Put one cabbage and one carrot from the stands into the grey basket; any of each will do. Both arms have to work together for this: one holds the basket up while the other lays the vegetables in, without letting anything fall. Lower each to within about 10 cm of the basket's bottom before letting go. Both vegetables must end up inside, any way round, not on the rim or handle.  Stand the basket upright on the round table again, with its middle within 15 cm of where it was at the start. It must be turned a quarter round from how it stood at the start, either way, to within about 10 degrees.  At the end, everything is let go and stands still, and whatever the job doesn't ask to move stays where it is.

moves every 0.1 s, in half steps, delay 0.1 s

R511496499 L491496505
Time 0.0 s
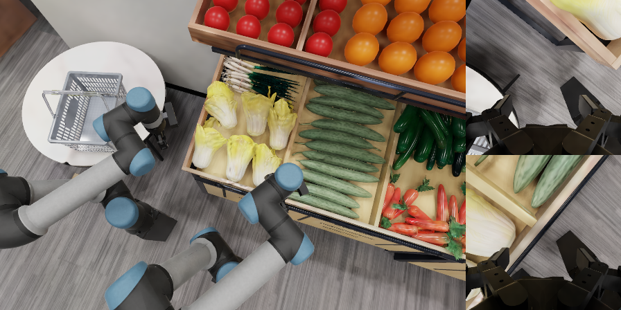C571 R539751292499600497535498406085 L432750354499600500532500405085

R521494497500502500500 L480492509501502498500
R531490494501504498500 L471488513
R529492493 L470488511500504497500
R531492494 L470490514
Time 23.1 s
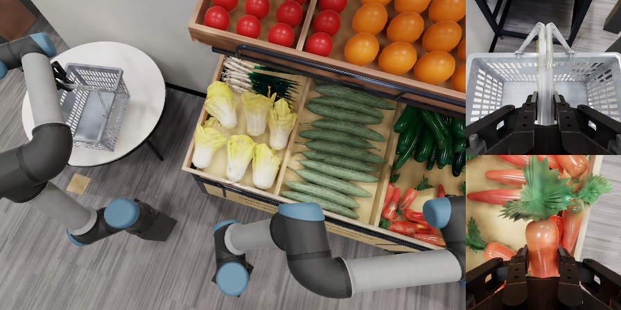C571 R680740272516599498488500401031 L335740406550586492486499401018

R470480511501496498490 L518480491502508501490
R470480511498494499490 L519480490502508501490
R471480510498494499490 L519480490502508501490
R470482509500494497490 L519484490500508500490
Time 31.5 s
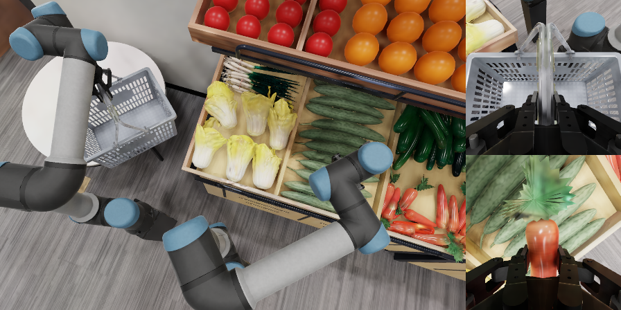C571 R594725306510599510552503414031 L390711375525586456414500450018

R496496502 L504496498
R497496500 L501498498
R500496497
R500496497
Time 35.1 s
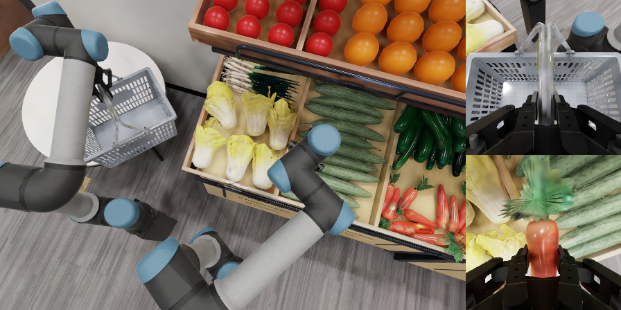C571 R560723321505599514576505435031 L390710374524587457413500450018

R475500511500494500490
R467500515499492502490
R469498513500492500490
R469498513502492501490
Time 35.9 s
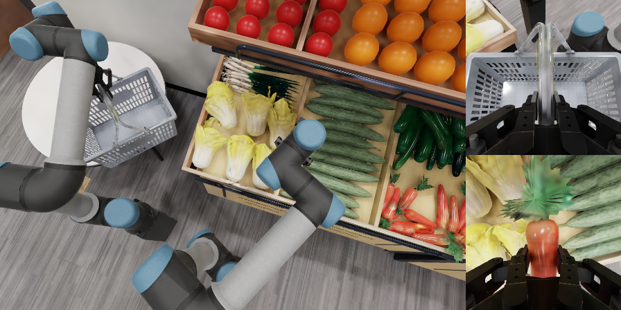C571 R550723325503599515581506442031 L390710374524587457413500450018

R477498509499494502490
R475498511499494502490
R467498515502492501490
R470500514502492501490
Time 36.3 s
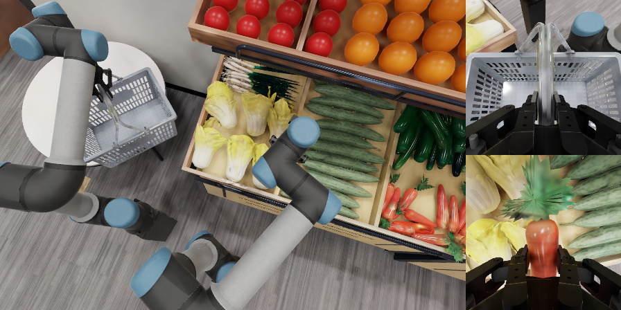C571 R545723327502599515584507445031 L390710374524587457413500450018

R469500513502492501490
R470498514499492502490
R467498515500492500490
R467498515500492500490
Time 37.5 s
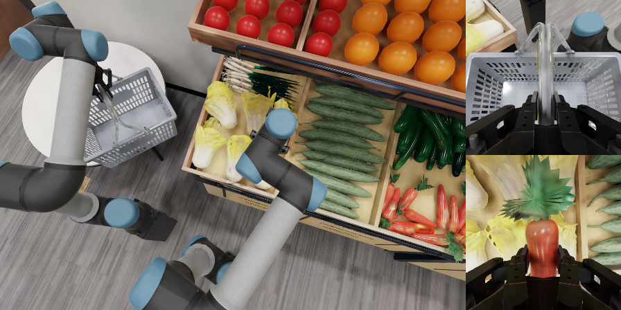C571 R530722333499599516590508458031 L390710374524587457413500450018

R470500514502492501490
R480500512500494500490
R478500511499494502490
R477498512499494502490
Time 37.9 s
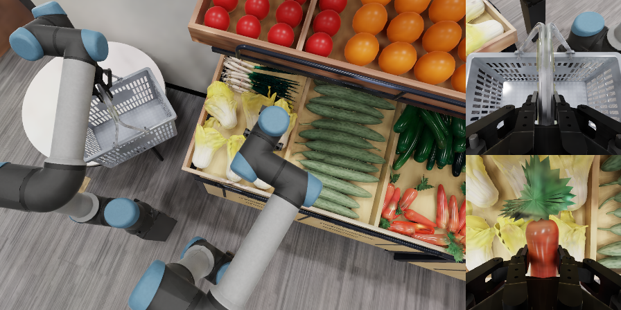C571 R525722335498599516592508462031 L390710374524587457413500450018

R469498516499492502490
R469500516500492500490
R467500515500492500490
R469500513500492500490
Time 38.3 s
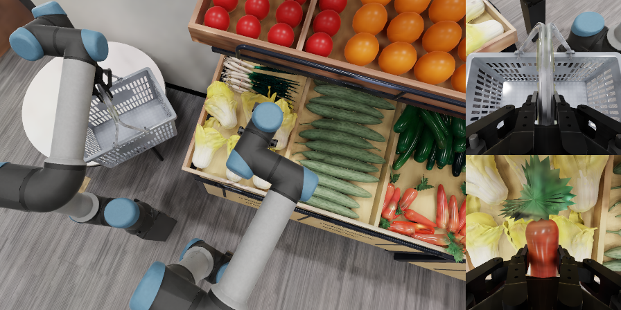C571 R520722337497599516594509466031 L390710374524587457413500450018

R469500516500492500490
R470500514499492502490
R480500512
R478500511499494502490
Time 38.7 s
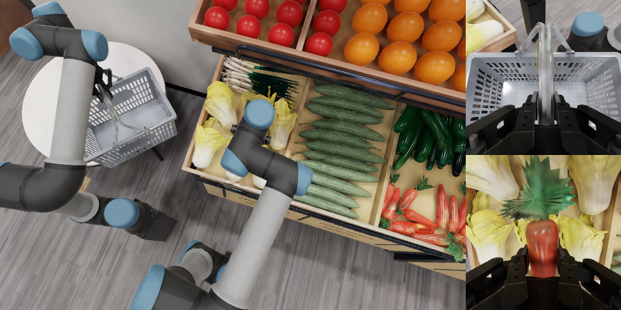C571 R515722339496599516595509471031 L390710374524587457413500450018

R477500512500494500490
R469500516502492501490
R469500516502492501490
R469500516500492500490
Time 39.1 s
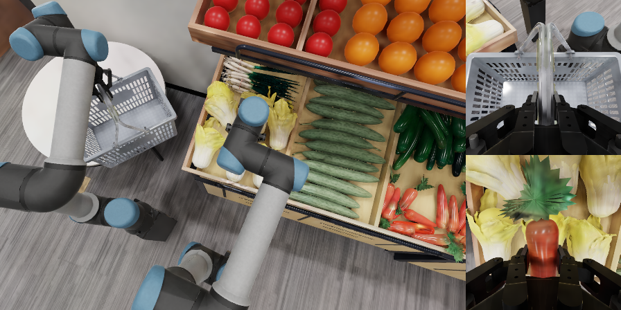C571 R510722341494598517596510475031 L390710374524587457413500450018

R469500516500492500490
R469500516500492500490
R469500516499492502490
R480500512500494500490
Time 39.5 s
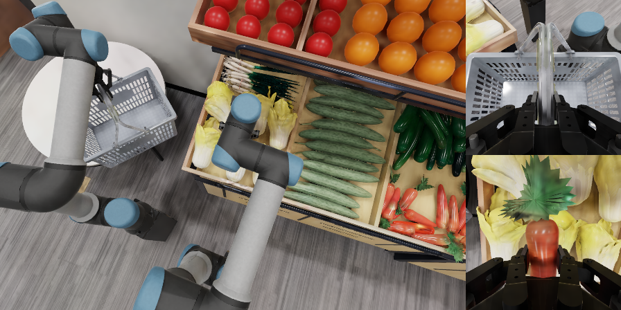C571 R504721343493598516597510480031 L390710374524587457413500450018

R480500512500494500490
R477500512500494500490
R467498515499492502490
R469500513499492502490
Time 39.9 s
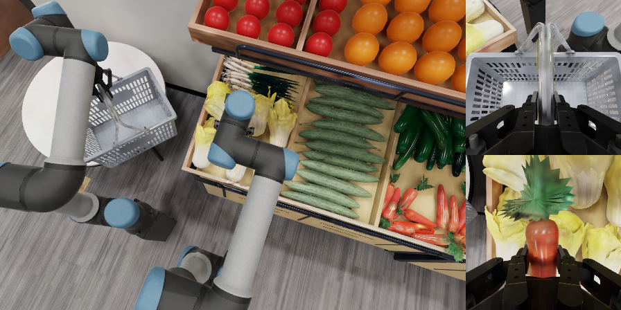C571 R500721345493598516598510484031 L390710374524587457413500450018

R469500513502492501490
R469500516500492500490
R469500516500492500490
R469500516499490502490
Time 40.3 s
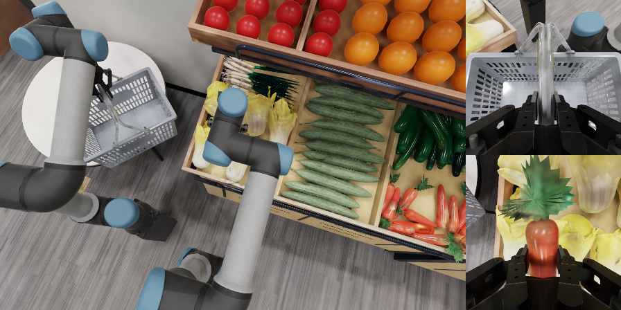C571 R495721348492598516599510489031 L390710374524587457413500450018

R478502511500494500490
R478500511500494500490
R475500511500494500490
R469500516499492502490
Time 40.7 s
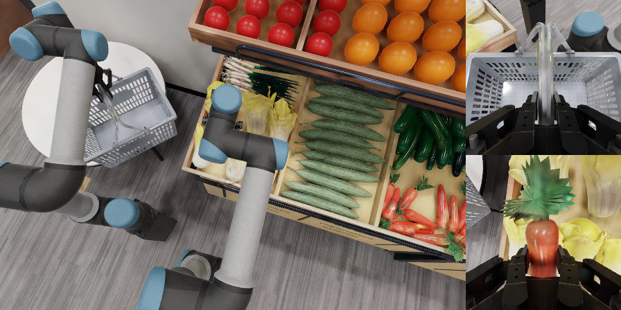C571 R490721349491598516599511493031 L390710374524587457413500450018

R469502516499492502490
R469502516499492502490
R467500515500492500490
R467500515500492500490
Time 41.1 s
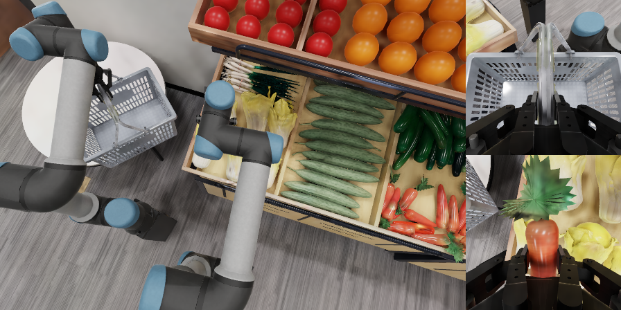C571 R485721352489598515599511498031 L390710374524587457413500450018

R467500515500492500490
R478502511500494500490
R477500512500494500490
R477500512500494500490
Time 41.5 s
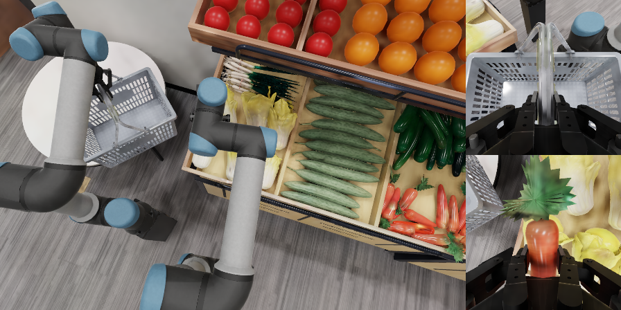C571 R480721353489598515599511502031 L390710374524587457413500450018

R469500516499492502490
R469502516499492502490
R467502515499490502490
R467500515500490500490
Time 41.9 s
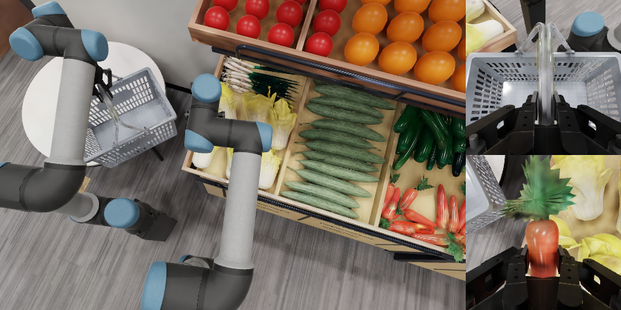C571 R475720356487598514599512507031 L390710374524587457413500450018

R467500515502490501490
R469500516500492500490
R478502511
R477500512500494500490
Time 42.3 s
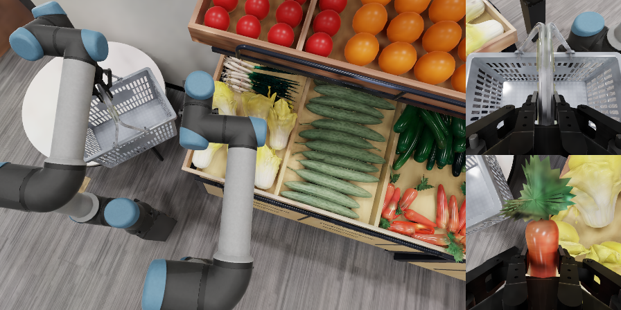C571 R470720358486598514599512512031 L390710374524587457413500450018

R475502511500494500490
R467502515500492500490
R467502515499492502490
R469502516499492502490
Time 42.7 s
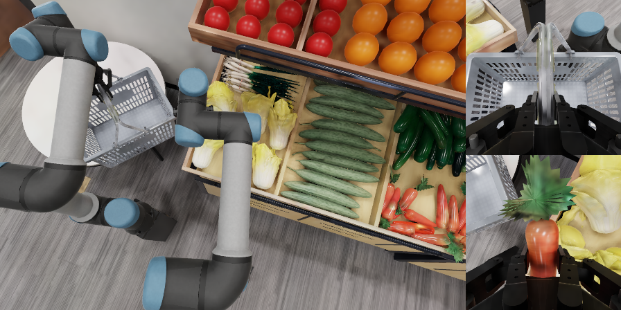C571 R465720360486598514598512516031 L390710374524587457413500450018

R469500516499492502490
R467500515500492500490
R467500515500492500490
R478502511500494500490
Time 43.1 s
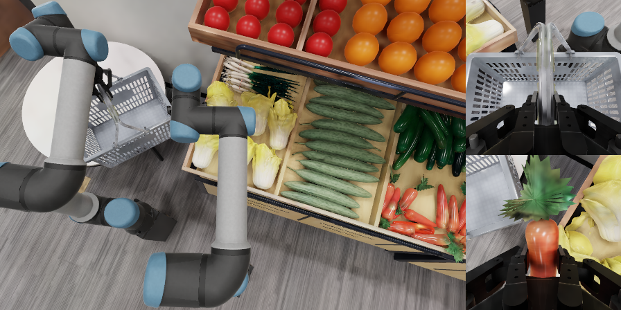C571 R459720362484598513597513521031 L390710374524587457413500450018

R477502512500494500490
R474504512500492500490
R466504516499490502490
R469504516499490502490
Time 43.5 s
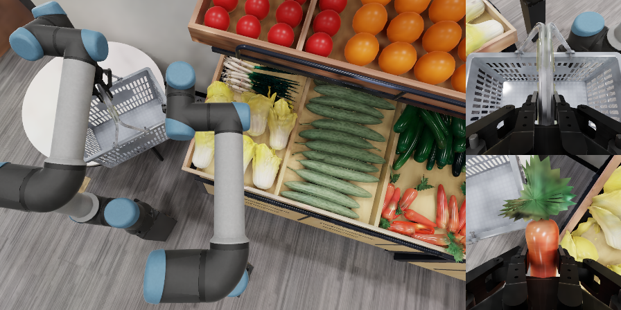C571 R455720364483598513596513525031 L390710374524587457413500450018

R469502516499492502490
R467502515500492500490
R467502515500492500490
R467504515500492500490
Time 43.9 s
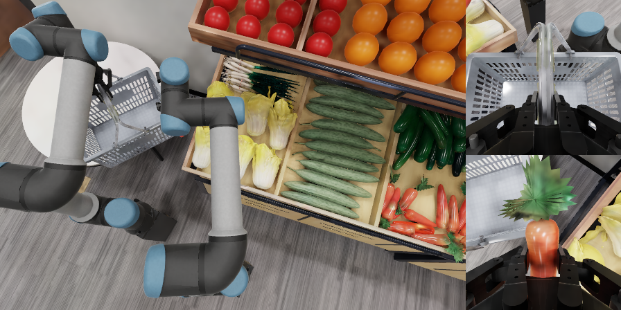C571 R450720366482598512594513530031 L390710374524587457413500450018

R478502511499494502490
R478504511499494502490
R476504514499492502490
R468508517499490502490
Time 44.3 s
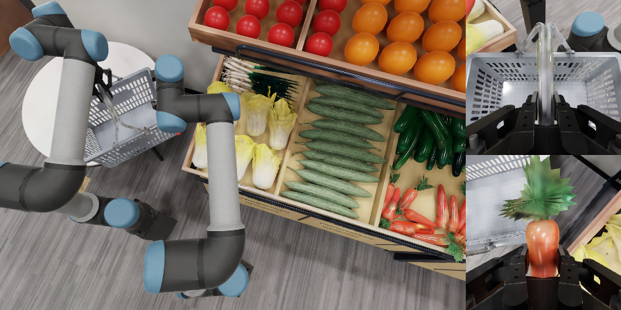C571 R446720368481598511593514534031 L390710374524587457413500450018

R468506517499490502490
R469508516499490502490
R469506516499490502490
R469508516499490502490
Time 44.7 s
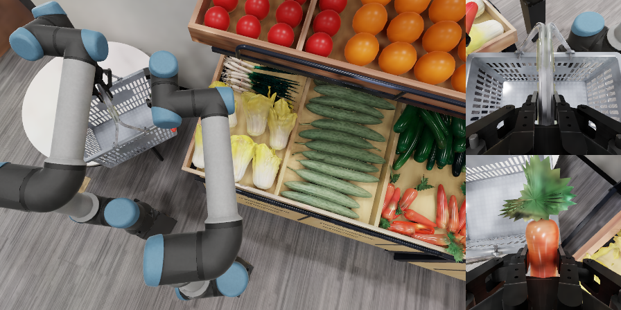C571 R440720371479597510591515539031 L390710374524587457413500450018

R469506516497490503490
R478506511499494502490
R477506512499494502490
R476508514499492502490
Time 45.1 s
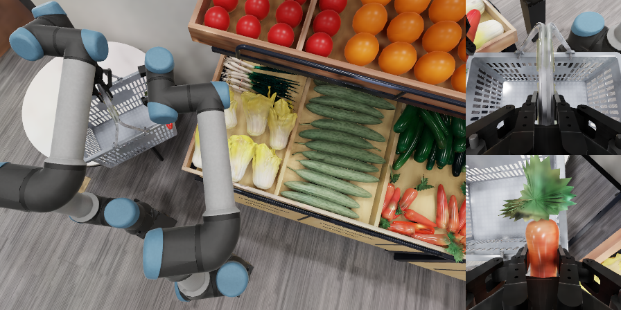C571 R436721373478597509589516543031 L390710374524587457413500450018

R469510516497490503490
R469510516497490503490
R469510516497490503490
R469510519497490503490
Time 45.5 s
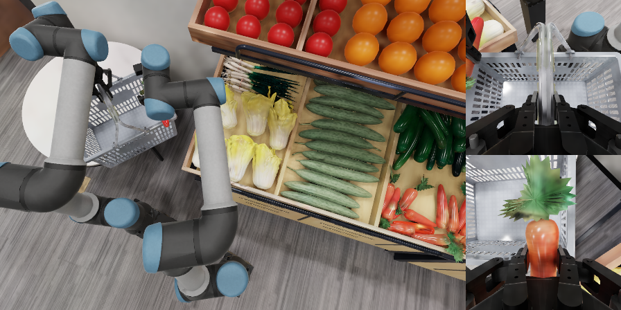C571 R431722376475597506585518549031 L390710374524587457413500450018

R470512517496490502490
R469510516497490500490
R470514514499488502490
R470518514497488503490
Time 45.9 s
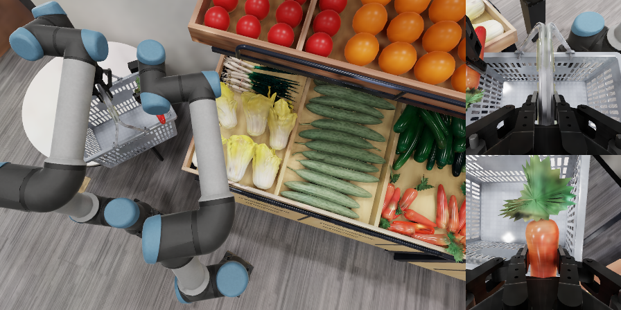C571 R426723378474597504582520554031 L390710374524587457413500450018

R471522513497490503490
R470522514497490503490
R471522513497490503490
R470520514497488503490
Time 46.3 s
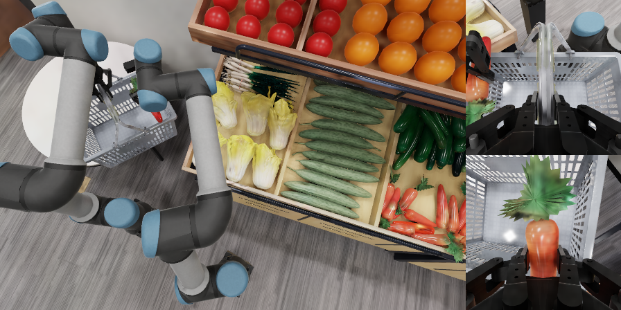C571 R421726381472596501578522559031 L390710374524587457413500450018

R475518511497490503490
R478522508497492503490
R483528504496492502490
R482534503496492502490
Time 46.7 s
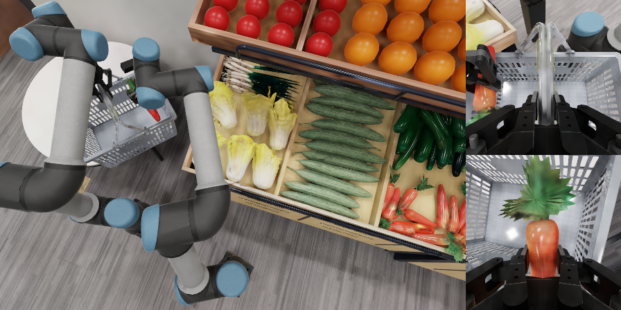C571 R417729382470595498574524562031 L390710374524587457413500450018

R482534503496490502490
R481534505497492503490
R481534505497492503490
R487526503497494503490
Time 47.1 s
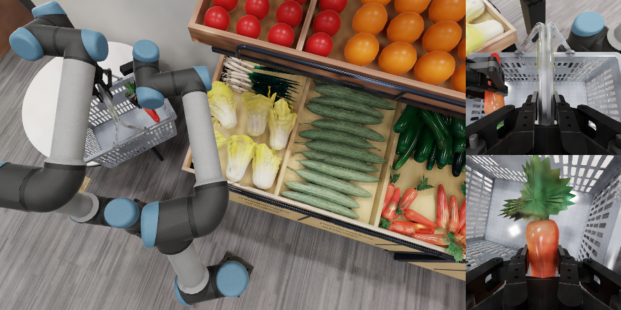C571 R415734383469595496571526566031 L390710374524587457413500450018

R490528500496494502490
R491534498496494502490
R490542497496494502490
R490542497496494502490
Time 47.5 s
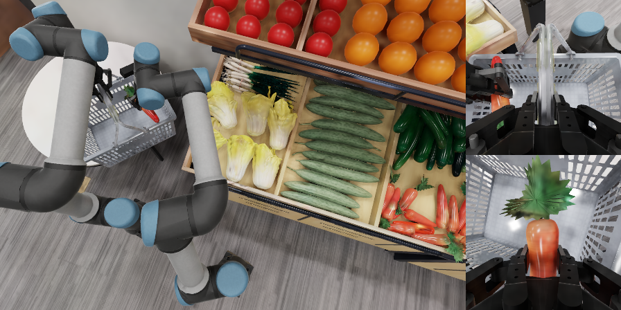C571 R413739382467594493568528568031 L390710374524587457413500450018

R490540497497494500490
R490542497497494500490
R491540495496496502490
R489540494496496502490
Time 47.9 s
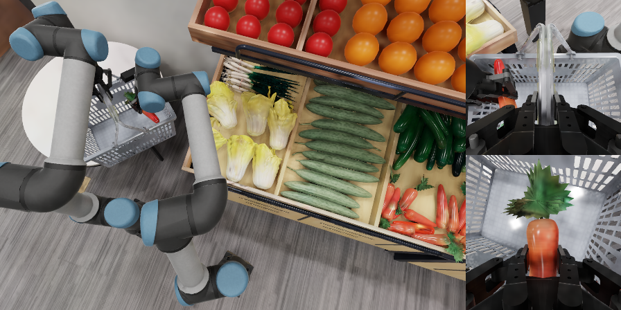C571 R412744382467594491565530570031 L390710374524587457413500450018

R487538494496496502490
R487538494497494500490
R487538494496494502490
R487538494496494502490
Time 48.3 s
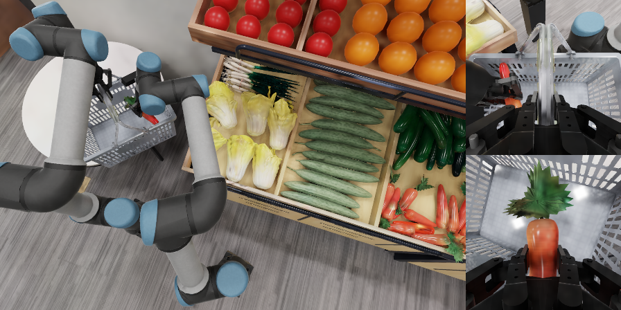C571 R410750381466593489563531571031 L390710374524587457413500450018

R485540493496494502490
R487536494497494500490
R485536493
R485536493496496502490
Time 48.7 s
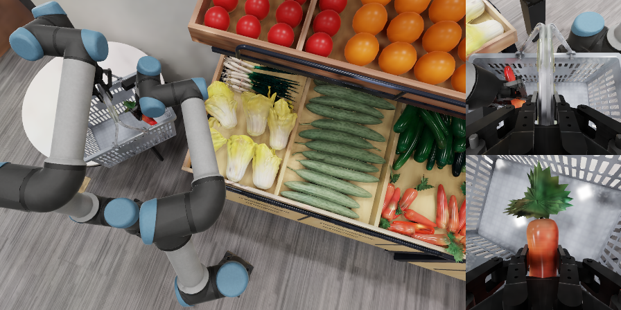C571 R408755380466593486560533573031 L390710374524587457413500450018

R482538490496496502490
R482536490496494502490
R482536490
R484536492496496502490
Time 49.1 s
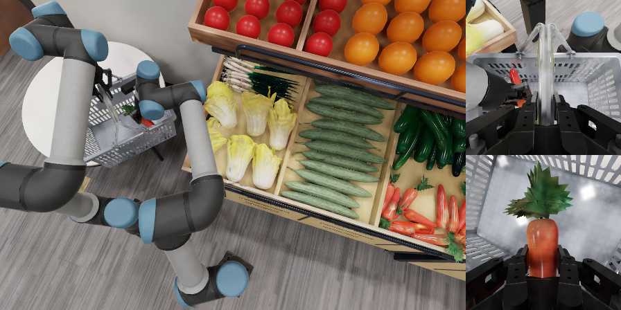C571 R405760378465592484558535574031 L390710374524587457413500450018

R485536490
R485536490496496502490
R485534490
R484532492497496500490
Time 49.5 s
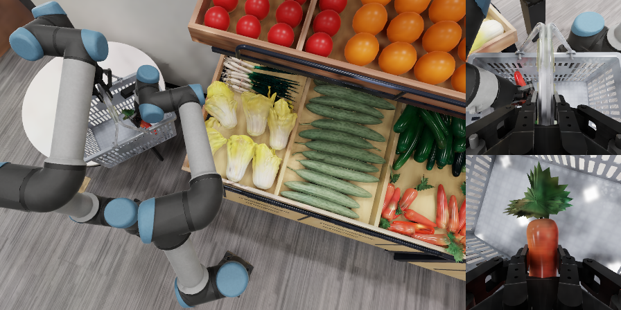C571 R403765376464592482556536575031 L390710374524587457413500450018

R485530493497496500490
R485528493
R488526493497496500490
R489524494
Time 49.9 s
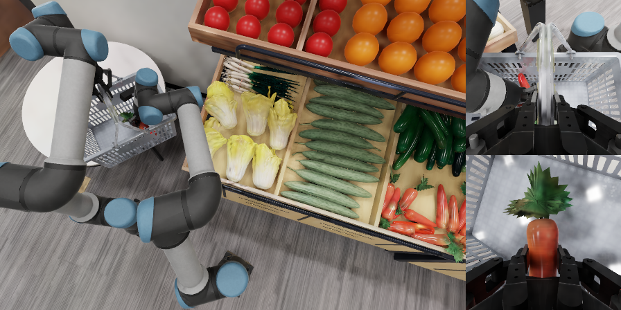C571 R400769375464591481554537575031 L390710374524587457413500450018

R491524495
R491520495
R491518495
R493518496
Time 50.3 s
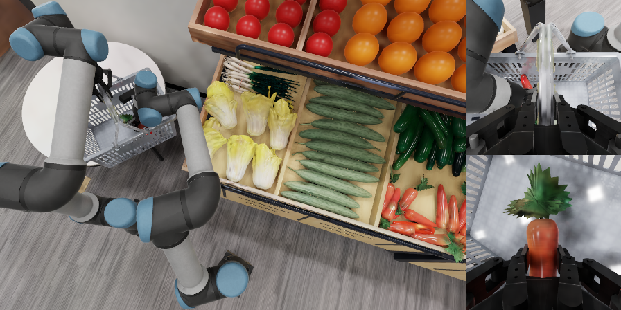C571 R399771375464591480554537576031 L390710374524587457413500450018

R493518496497498500490
R493518496
R493516496
R495516496
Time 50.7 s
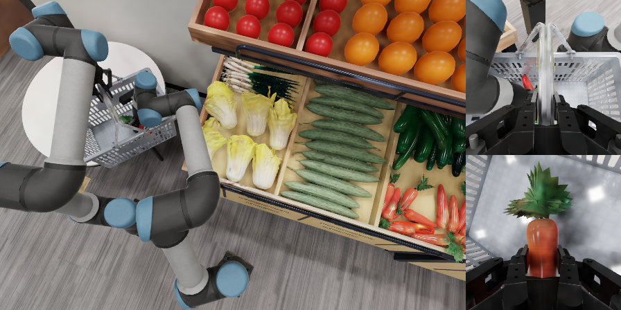C571 R398773374464591480553538576031 L390710374524587457413500450018

R495516496
R495514496
R494512498
R494512498
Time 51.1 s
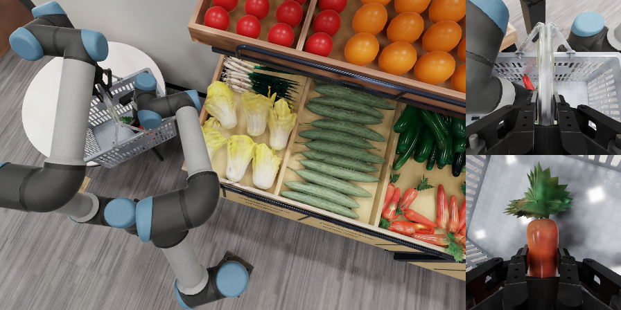C571 R398774374464591480553538576031 L390710374524587457413500450018

R494512498
R495512496
R495514496
R495514496
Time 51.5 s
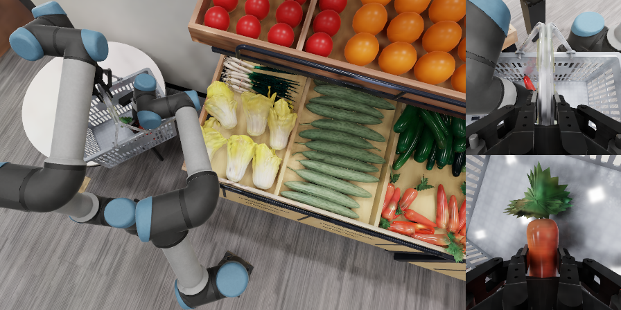C571 R397775373464591479553538576031 L390710374524587457413500450018

R494512498
R496512499
R496512499
R497512497
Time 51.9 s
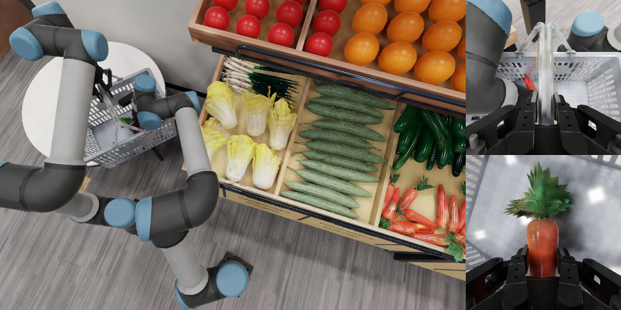C571 R397776373464591479553538576031 L390710374524587457413500450018

R495512496
R497510497
R496508499
R498506499
